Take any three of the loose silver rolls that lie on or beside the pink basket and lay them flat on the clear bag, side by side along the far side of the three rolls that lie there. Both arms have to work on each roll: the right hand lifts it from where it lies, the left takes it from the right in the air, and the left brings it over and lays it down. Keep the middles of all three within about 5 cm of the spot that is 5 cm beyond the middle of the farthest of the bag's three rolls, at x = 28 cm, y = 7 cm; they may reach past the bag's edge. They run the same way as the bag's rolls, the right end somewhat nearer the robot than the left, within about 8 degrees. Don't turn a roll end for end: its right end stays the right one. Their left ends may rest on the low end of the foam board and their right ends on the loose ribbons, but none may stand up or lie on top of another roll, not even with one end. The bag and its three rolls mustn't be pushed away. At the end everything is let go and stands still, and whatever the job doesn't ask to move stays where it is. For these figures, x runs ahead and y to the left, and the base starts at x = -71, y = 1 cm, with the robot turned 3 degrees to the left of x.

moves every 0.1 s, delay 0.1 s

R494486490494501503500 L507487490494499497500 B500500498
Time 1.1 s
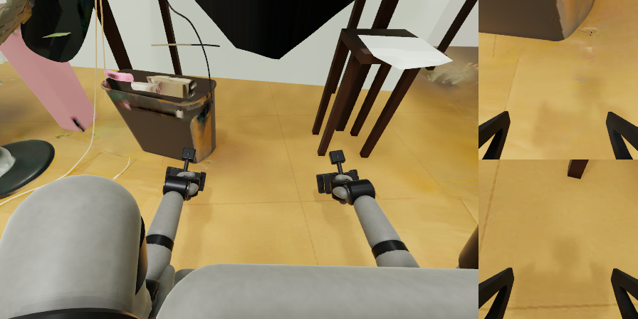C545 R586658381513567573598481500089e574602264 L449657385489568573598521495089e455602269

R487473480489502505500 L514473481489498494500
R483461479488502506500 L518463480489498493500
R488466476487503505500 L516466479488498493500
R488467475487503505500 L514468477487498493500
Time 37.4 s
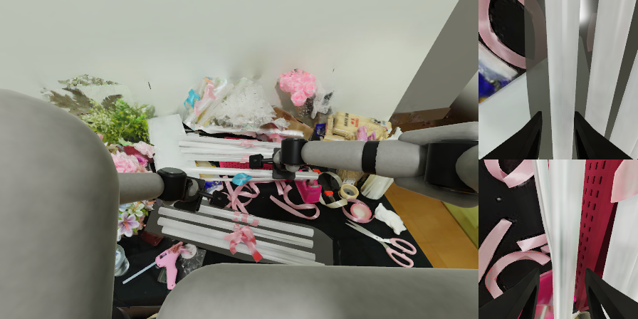C545 R535644375504592538507461592041e578554301 L462650350497597522476521405029e422547284

R498505502 L499470511499499499500
R497504501 L501470514498498498500
R498505501 L502465520500498498500
R498503501 L504475515
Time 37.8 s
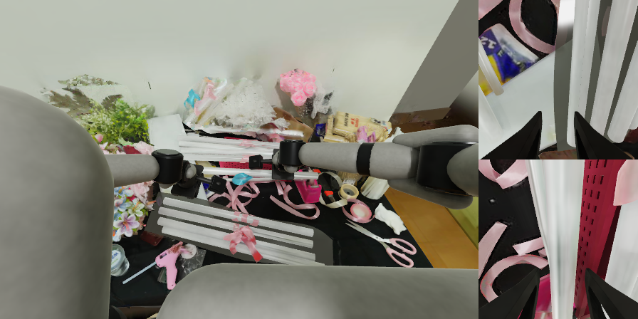C545 R535646377505592538508461592041e576555301 L462638354497598522479521404029e421541284

R498503501 L504479511499500498500
R498503501 L504479510498499498500
R498504500 L504473516
R498503500 L503475515500500498500
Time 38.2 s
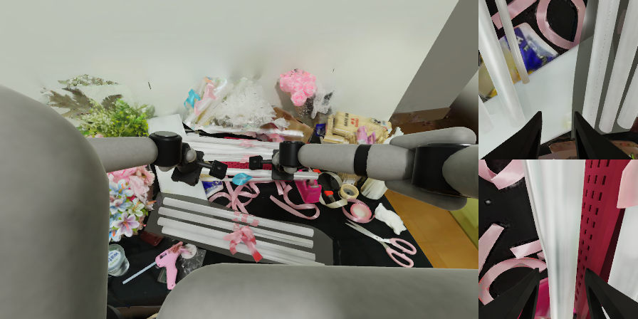C545 R535648378505592538508461592041e575556301 L463630360498598522480521404029e421537285

R498502500 L503485507
R498501500 L502488506
R498501500 L503488505
R498501500 L504488506
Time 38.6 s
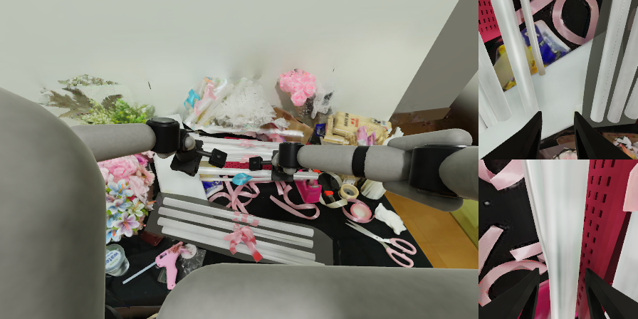C545 R535649378505592538508461592041e574557301 L463624363499598522481521404029e422535285

R499502500 L504489505499499499500
L503491504
R499501500 L503490504
R498501501 L502490504
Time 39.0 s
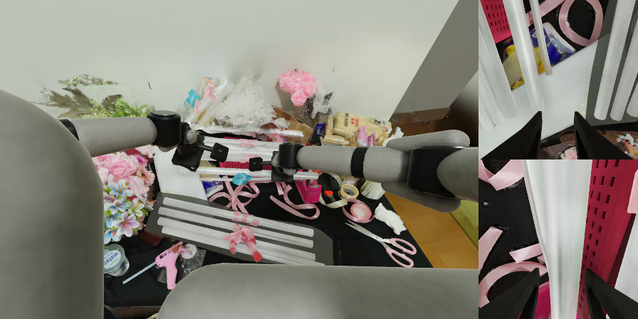C545 R535650378505592538508462592041e574557301 L465622365499598521481521404029e422534286

R498500501 L502492504
R498499500 L501494502
R498499499 L501496500
L501497500
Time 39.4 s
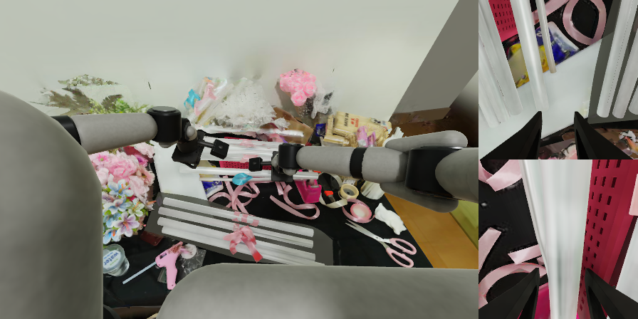C545 R535650378505592538508462592041e574558301 L465620366499598522481521404029e423534287

L501497499
L501497500
L501497500
L500498500
hold
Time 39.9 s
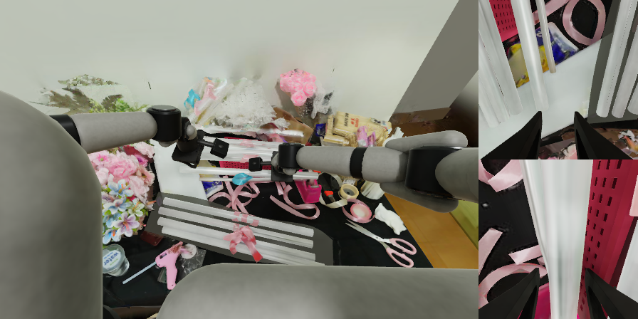C545 R535650378504593538508462592041e574558301 L465620366499598521482521404029e423533287

hold
hold
R500499500500500500460 L500499500500500499525
R500499500500500500460 L500499500500500499525
R500499500500500500474 L501499500500501500514
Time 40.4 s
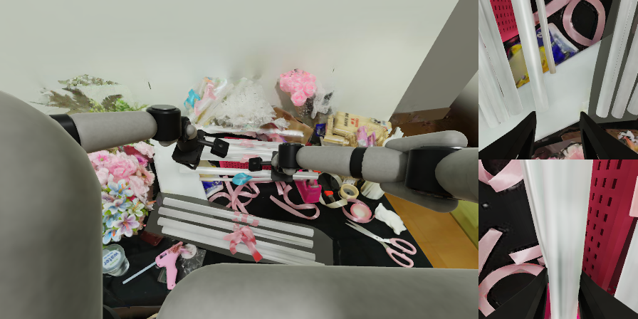C545 R535650378504593538508462592023e574558301 L465619366500598521482521404046e423533287

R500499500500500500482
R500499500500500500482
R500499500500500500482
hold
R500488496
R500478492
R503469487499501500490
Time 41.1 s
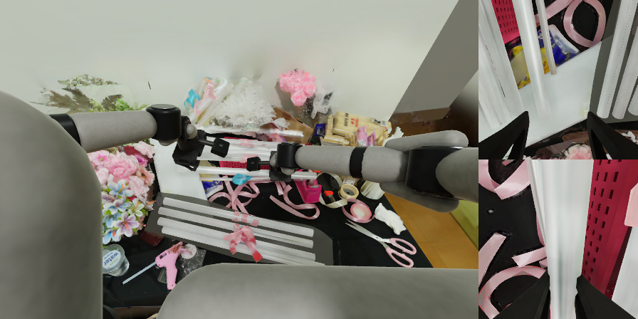C545 R531648377502593538507462592019e574557301 L465619366500598521482521404054e423533287

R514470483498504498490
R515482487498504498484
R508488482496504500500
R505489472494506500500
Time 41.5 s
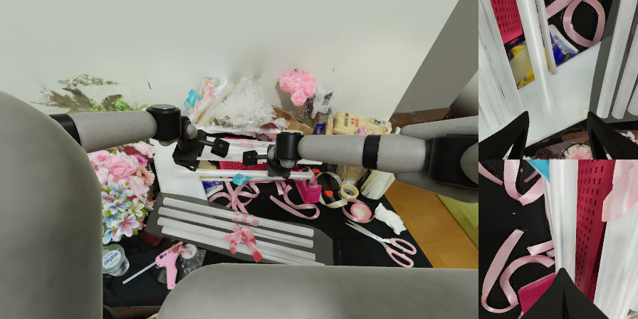C545 R529638371501593536509464593000e579551301 L465619366500598521482520404054e423533287

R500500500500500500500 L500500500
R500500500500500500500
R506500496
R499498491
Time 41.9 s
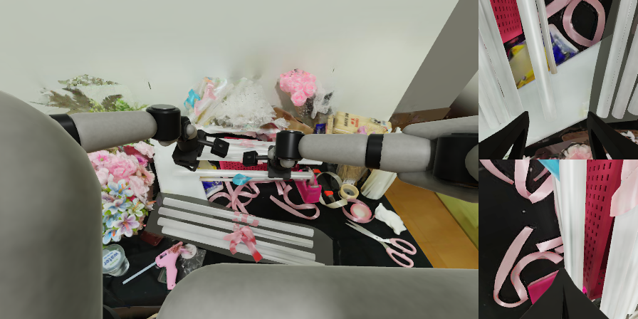C545 R528637368501594533511467594000e580551301 L465619366500598521482520404054e423533287

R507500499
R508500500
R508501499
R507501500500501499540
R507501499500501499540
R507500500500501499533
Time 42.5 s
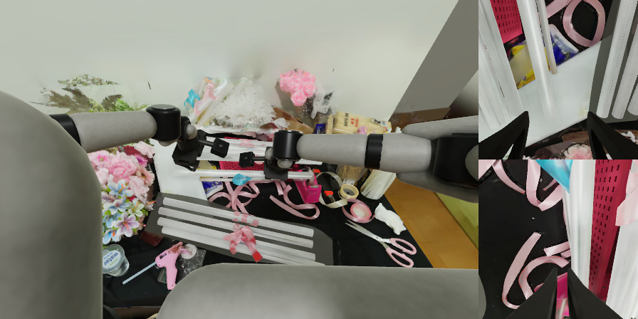C545 R526636367500595533511468594019e580551301 L465619366500598521482520404054e423533287

R506500500500501499513
R503499500
hold
hold
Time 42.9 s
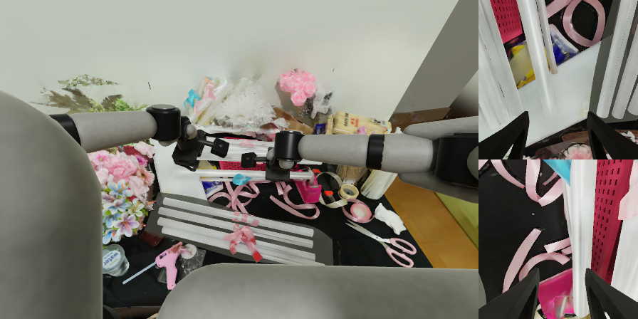C545 R528637366501595532511468594041e580551301 L465619366500598521482520404054e423533287

hold
R502505508498499499500
R503510515496498498500
R500513520494496498500
R487508519495494500500
R485504513497495501500
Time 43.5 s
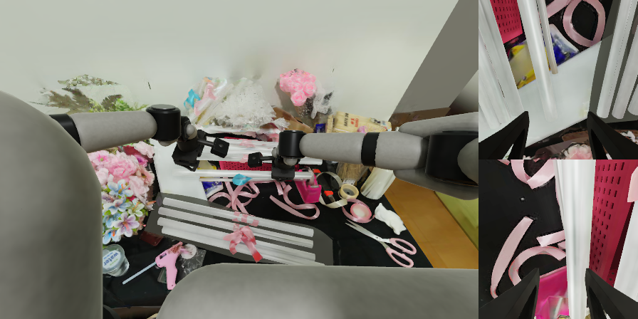C545 R534643372504597526510474596041e577551302 L465619366500598521482520404054e423533287

R486505508498496501500
R487507506499497501500
R488508505499498502500
R487506502499497502500
